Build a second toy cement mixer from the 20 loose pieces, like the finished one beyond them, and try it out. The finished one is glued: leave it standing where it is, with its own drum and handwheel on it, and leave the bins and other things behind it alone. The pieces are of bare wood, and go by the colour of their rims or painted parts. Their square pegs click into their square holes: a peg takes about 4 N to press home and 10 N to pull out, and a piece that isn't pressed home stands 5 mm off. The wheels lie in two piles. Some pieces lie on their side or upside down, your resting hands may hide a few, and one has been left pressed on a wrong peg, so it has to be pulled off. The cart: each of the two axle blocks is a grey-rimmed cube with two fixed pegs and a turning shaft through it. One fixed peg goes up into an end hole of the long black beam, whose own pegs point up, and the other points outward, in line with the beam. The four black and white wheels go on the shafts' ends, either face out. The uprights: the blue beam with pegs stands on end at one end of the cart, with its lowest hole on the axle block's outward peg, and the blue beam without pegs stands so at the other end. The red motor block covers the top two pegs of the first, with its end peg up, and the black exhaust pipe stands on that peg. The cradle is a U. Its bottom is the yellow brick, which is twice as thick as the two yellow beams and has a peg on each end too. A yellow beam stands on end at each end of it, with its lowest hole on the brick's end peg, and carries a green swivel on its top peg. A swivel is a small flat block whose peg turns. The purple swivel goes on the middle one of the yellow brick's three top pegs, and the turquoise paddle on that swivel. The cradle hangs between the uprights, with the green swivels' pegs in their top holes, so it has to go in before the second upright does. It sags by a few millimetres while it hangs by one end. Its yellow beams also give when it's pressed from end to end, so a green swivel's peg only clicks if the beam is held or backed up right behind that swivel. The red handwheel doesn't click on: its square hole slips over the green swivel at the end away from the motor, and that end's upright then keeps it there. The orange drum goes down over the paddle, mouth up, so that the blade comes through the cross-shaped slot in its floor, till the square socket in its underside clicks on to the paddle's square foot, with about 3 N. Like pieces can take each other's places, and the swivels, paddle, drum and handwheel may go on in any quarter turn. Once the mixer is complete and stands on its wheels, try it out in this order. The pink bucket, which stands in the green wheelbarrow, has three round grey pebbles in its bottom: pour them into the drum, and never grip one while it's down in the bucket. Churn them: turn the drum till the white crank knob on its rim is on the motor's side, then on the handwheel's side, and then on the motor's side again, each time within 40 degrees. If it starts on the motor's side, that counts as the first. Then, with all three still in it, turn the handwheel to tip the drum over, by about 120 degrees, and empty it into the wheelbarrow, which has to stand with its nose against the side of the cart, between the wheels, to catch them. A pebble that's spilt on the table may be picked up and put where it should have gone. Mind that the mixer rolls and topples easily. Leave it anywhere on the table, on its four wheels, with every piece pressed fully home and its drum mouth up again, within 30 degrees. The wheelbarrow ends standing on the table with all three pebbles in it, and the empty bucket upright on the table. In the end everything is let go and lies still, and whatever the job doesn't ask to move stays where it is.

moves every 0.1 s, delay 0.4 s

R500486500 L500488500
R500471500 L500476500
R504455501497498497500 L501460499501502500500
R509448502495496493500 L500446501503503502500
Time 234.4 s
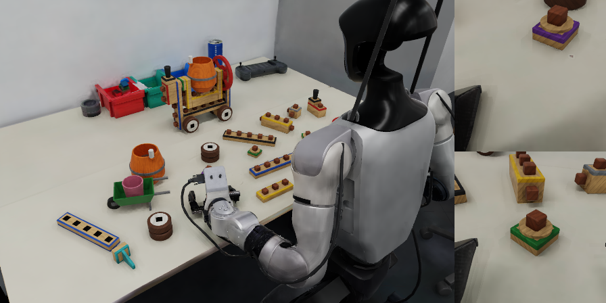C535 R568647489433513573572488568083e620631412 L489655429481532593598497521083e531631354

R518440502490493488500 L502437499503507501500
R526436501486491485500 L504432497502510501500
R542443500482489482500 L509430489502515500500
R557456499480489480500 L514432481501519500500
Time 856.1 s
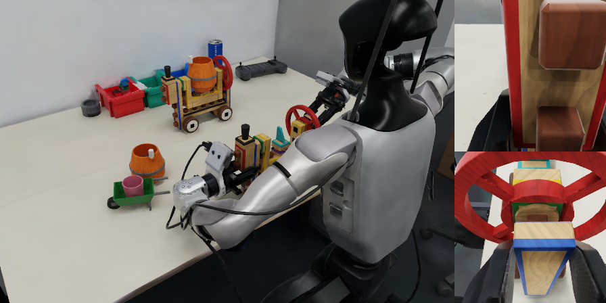C535 R547619455429552451440494580031e624582459 L513631425580501559559497420031e500611360

R498500495
R498500496
R498499496
R498499496
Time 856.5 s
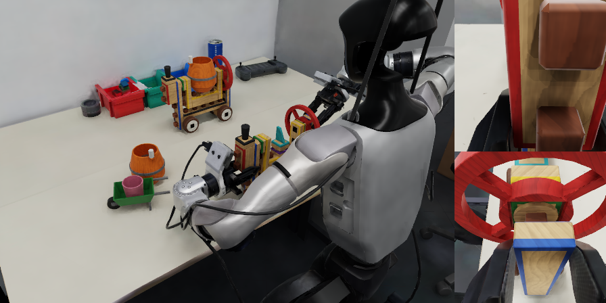C535 R547619455430553452441494580031e624582459 L513631425580501559559497420031e500611360

R503499498498498503490
R507499500497498504490
R507499501498498504490
R505500501
R502502500
R501503499
R499503498
R498504498
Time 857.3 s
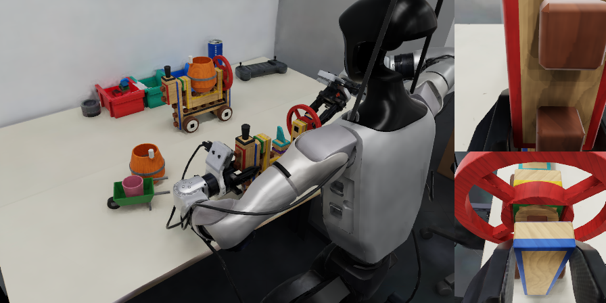C535 R548618455428548450439492579031e625582458 L513631425580501559559497420031e500611360

R498503498
R498503499
R499501499
R499500499
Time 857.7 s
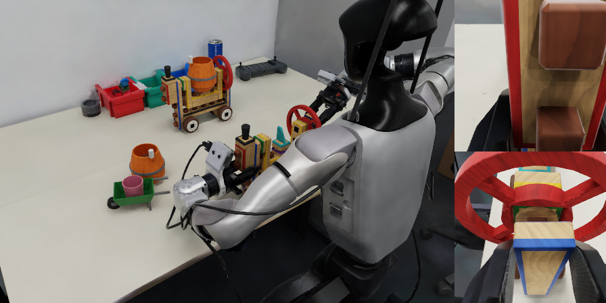C535 R548618455429549450439493579031e625582458 L513631425580501559559497420031e500611360

R500499498
R501499497
R502500496
R502501496
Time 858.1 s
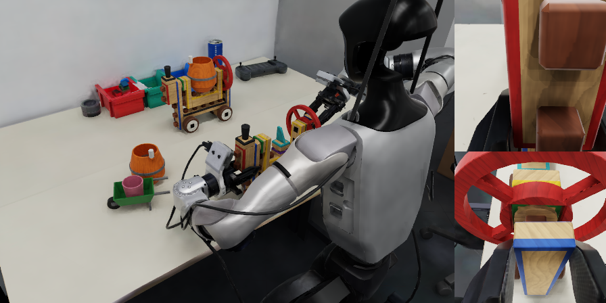C535 R547618455429549450440493579031e624582459 L513631425580501559559497420031e500611360

R501502497
R501503498
R500504499
R499504500
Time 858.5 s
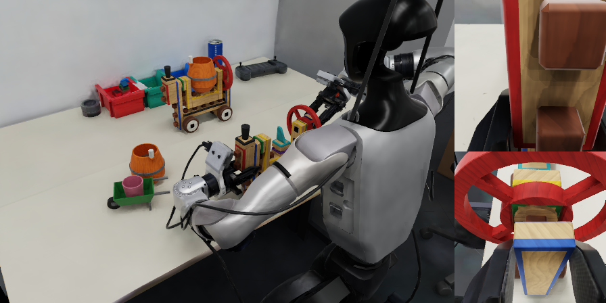C535 R547618454429550450440493579031e624582458 L513631425580501559559497420031e500611360

R498502499500500499490
R497500497501500497490
R498500496
R499501496
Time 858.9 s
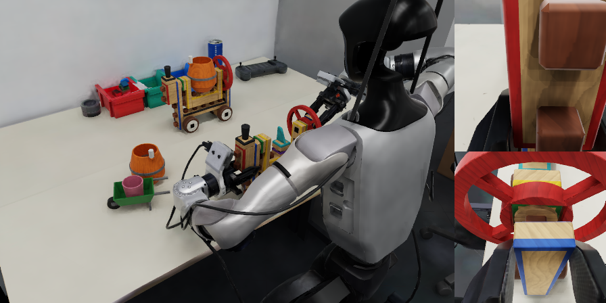C535 R547618454429549450440493579031e624582458 L513631425580501559559497420031e500611360

R499500496
R499500497
R499500497
R499500497
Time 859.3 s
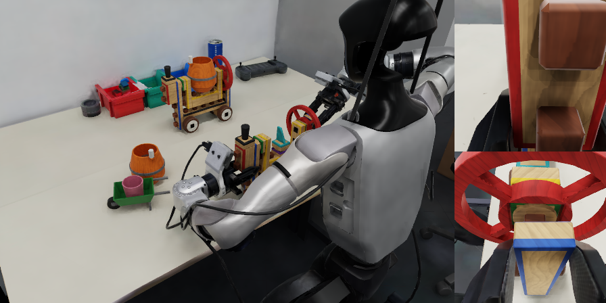C535 R547619454430552451440494580031e624581459 L513631425580501560559497420031e500611360

R499500497
R499500497
R503500498499499502490
R508500500498499503490
R508500500498499503490
R506500501
R502502500
R500503499
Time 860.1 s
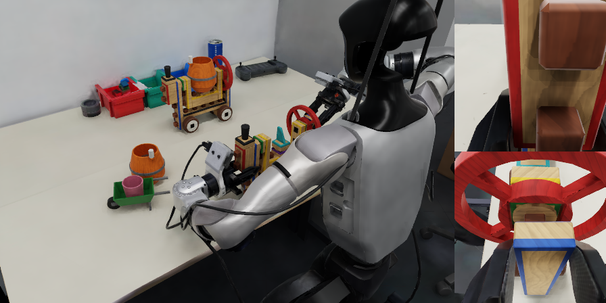C535 R548619454429550451440493580031e624581458 L513631425580501559559497420031e500611360

R498503498
R497502497
R498501499
R498501500
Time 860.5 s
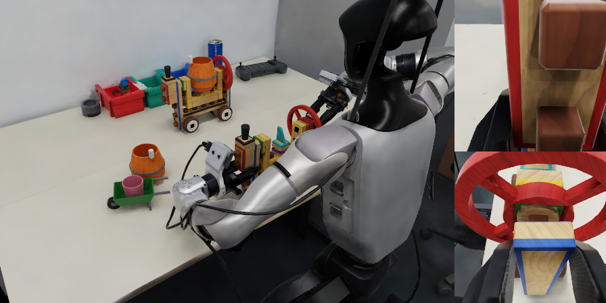C535 R548618454428549450440492579031e625581458 L513631425580501559559497420031e500611360

R499500499
R500499498
R501499497
R502500496
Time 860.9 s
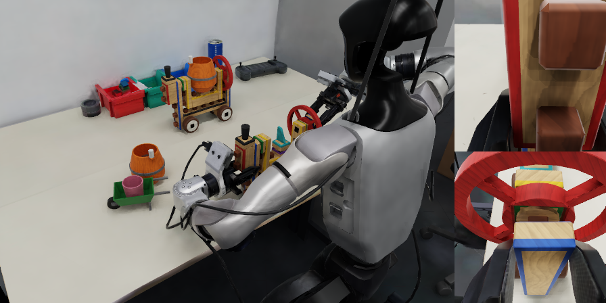C535 R548618454429549450440493579031e625581458 L513631425580501559559497420031e500611360

R502501496
R502502496
R500503497
R500504499
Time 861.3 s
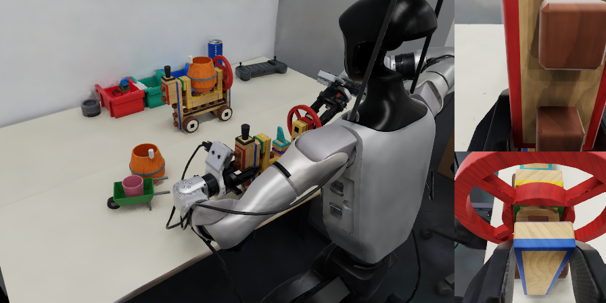C535 R548618454429550450440493580031e625581458 L513631425580501559559497420031e500611360

R499504500
R499503501
R499503501
R499501500
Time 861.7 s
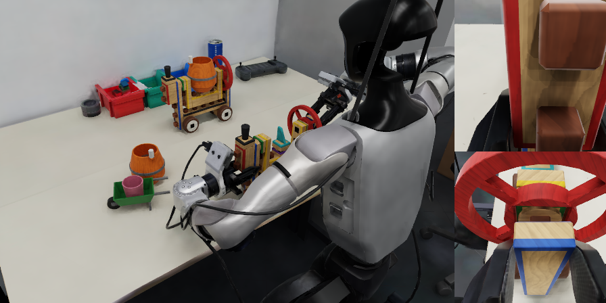C535 R548618453428549451440493580031e625581458 L513631425580501559559497420031e500611360

R499500498501499499490
R499500495502499497490
R499500495
R500500497
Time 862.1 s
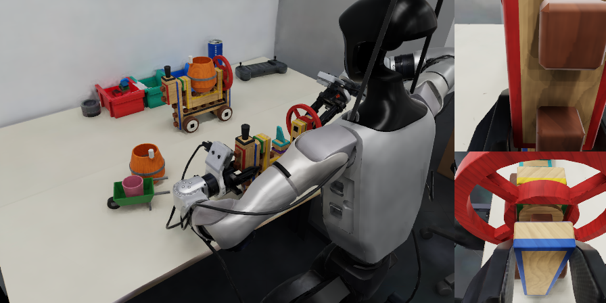C535 R547619454428549451440493580031e625582458 L513631425580501559559497420031e500611360

hold
hold
hold
R500501499500500500515
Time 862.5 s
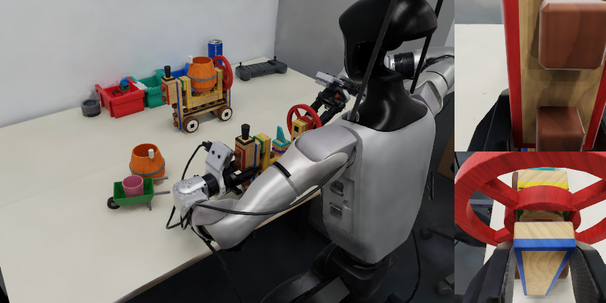C535 R547619453430552451439493579031e624581458 L513631425580501559559497420031e500611360

R500501499500500500515
R500501499500500500513
hold
hold
hold
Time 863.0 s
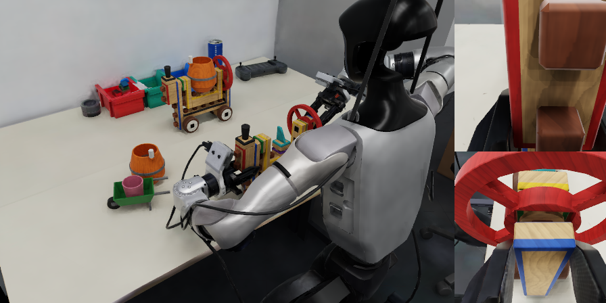C535 R547619453430552450439493579037e624581458 L513631425580501559559497420031e500611360

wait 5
R509494506
R516487512
R518478513505493499500
R514472511510487499500
R505471504517478498500
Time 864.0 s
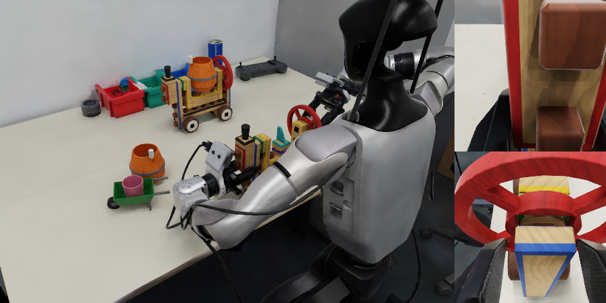C535 R547618453430552451439493579044e624581458 L513631425580501559559497420031e500611360

R500474500521474496500
R496476497523471495500
R497476500524472495500
R496481500524473495500
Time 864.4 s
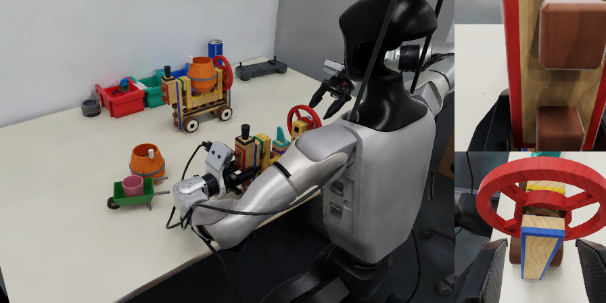C535 R552611455435555448431487572044e625579457 L513631425580501559559497420031e500611360

R496484501525473495500
R496492500525473495500
R496498500524472495500
R497510500523472494519
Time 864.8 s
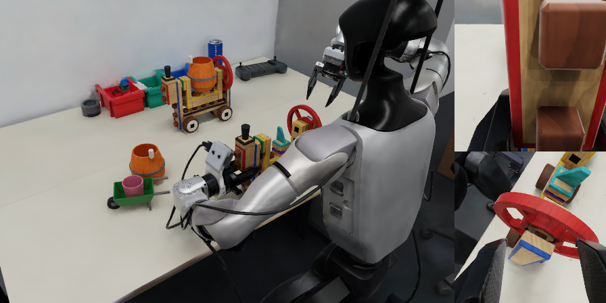C535 R550602452458572445410475536044e616578463 L513631425580501559559497420031e500611360

R496518500522472493519
R496521501523472493521
R494519500524471495512
R495517501523473496515
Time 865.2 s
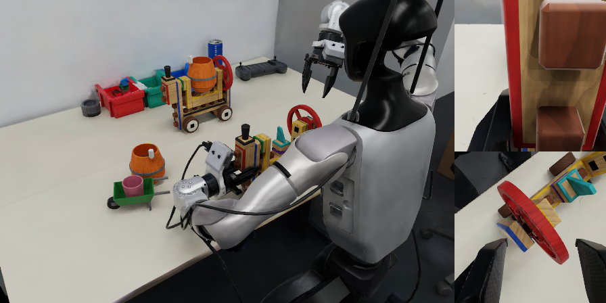C535 R548598449477588459404472494048e606572465 L513631425580501559559497420031e500611360

R495516501522475496509
R496517502516483498506e487489495
R497520503511490499500e492489495
R500515504505497499500
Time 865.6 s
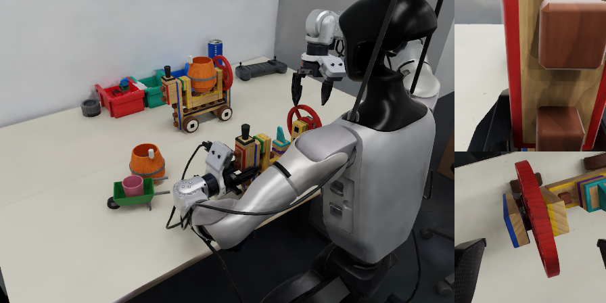C535 R546606446495597478412485455074e597567465 L513631425580501559559497420031e500611360

R501509503
R499501502
R499499502
R499499502
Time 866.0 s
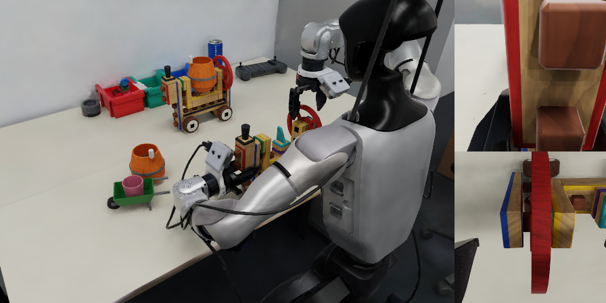C535 R546612446500600495423496436081e592565464 L513631425580501559559497420031e500611360

R499499502
R498499503
R498499503
R498499503
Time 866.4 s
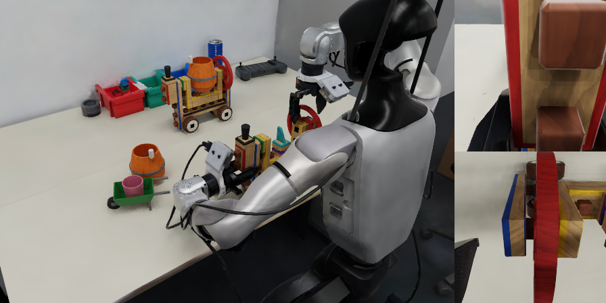C535 R547614445501600495424498435081e592565464 L513631425580501559559497420031e500611360

R498499503
R499499503
R499499502
R499499502
R499499503
R498498503
R498498503
R498498503
R499499503
R499499503
R499499502
R499499502
R499499502
R499499502
R499499502
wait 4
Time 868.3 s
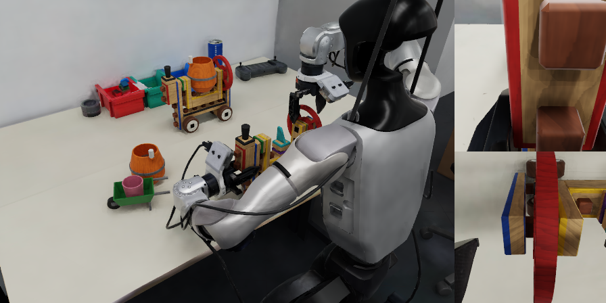C535 R546614446501600496423498436081e592565464 L513631425580501559559497420031e500611360

R499506501
R498512502
R498516502
R499517501e498498499
R500516500e498496498
R501516500
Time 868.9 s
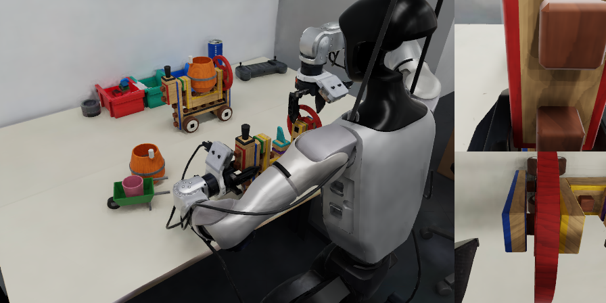C535 R546615447501600496423498436081e592565464 L513631425580501559559497420031e500611360

R502512499
R501506499
R501502499
R501502499
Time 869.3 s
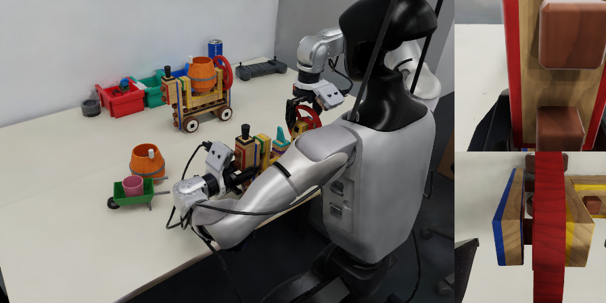C535 R545619447500600497423498436081e591565464 L513631425580501559559497420031e500611360

R501502499
R501501499
R501501498
R501501498
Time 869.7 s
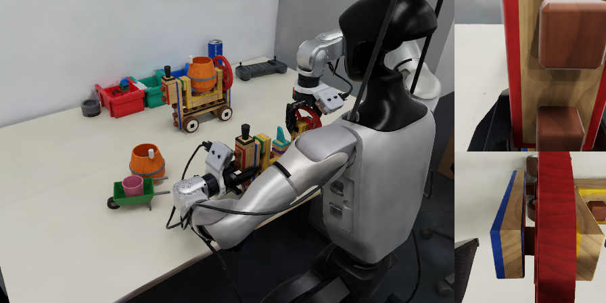C535 R546621447501600497423499436081e590565464 L513631425580501559559497420031e500611360

R501501498
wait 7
R500500500500500500460
R500500500500500500460
R500500500500500500460
R500500501500500500460
R500500500500500500460
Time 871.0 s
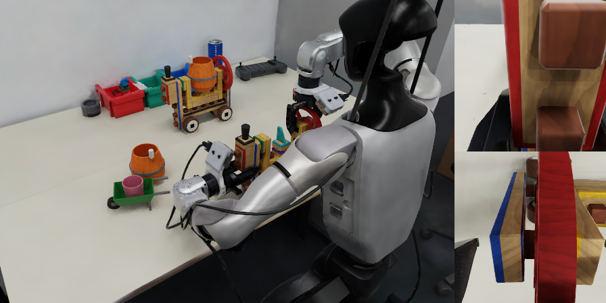C535 R546622447501600497423498436069e590565464 L513631425580501559559497420031e500611360

R500500500500500500460
hold
hold
hold
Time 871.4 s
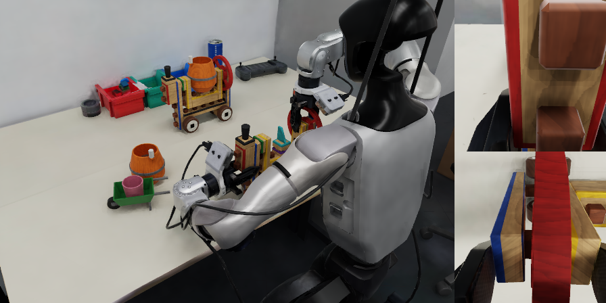C535 R546622447501600497423498436052e590565464 L513631425580501559559497420031e500611360

hold
R500498501
R500496501501500501490
R500494501
R499492500
R499495500
R499497499e500491495
R498497500e499491495
R498498501
R500499501500501499460
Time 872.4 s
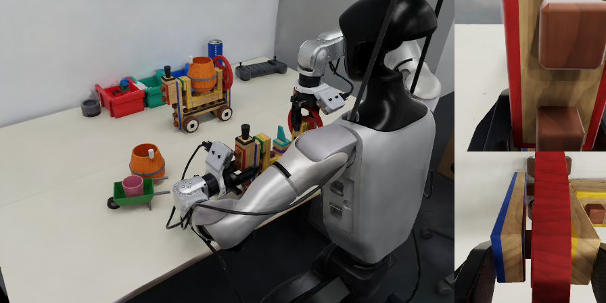C535 R546621447501600497423499436052e591564464 L513631425580501559559497420031e500611360

R500497501500501500460
R500499500500501500460
R501500500
hold
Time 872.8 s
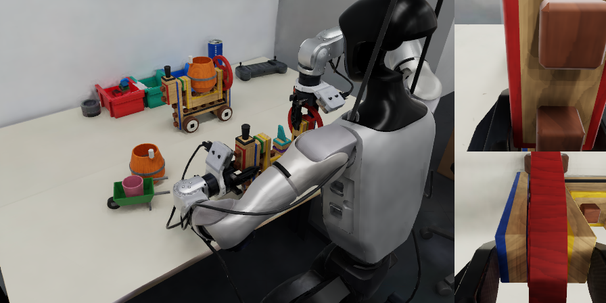C535 R545620447499600497424498435048e591563463 L513631425580501559559497420031e500611360

hold
hold
hold
R500500501500500500525
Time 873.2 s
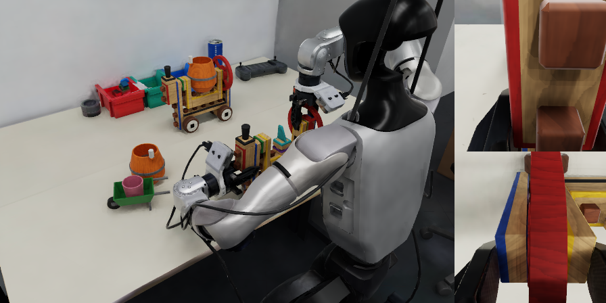C535 R545620447499600497423498436048e591563463 L513631425581501559559497420031e500611360

R500500501500500500525
R500500501500500500522
R500500501500500500505
hold
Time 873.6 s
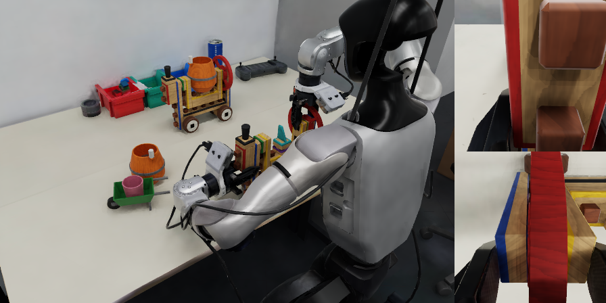C535 R545620447499600497423498436049e591563463 L513631425581501559559497420031e500611360

hold
hold
hold
hold
